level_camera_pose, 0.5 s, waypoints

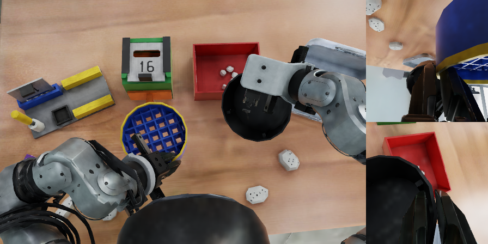R 136 519 226, -40 76 52, 28 -44 85, 8. L -15 541 73, 52 77 35, -56 0 83, 6. Camera 689, 0 97 25, 100 0 0
R534630307460576552528456585008 L496635268552577535444500583006

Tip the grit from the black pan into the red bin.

R535638303450581532547494588000 L496635268552577535444500583000
